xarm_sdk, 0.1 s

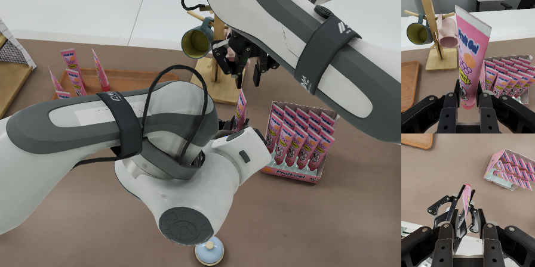R 460 -24 373, 0 0 -100, 26 -97 0, 30. L 459 -20 241, 86 -19 -48, -21 -98 1, 24. Camera 2 2 851, 57 7 -82, 12 -99 -1
right.set_servo_cartesian([459.6, -23.9, 372.8, -179.8, 0.0, 15.2])
right.set_gripper_position(290)
left.set_servo_cartesian([459.0, -20.3, 240.8, 179.2, -61.5, -11.5])
left.set_gripper_position(236)

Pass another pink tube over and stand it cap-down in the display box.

right.set_servo_cartesian([459.7, -24.0, 372.9, -180.0, -0.2, 15.3])
right.set_gripper_position(293)
left.set_servo_cartesian([461.6, -24.6, 246.8, 179.3, -60.4, -13.0])
left.set_gripper_position(1)
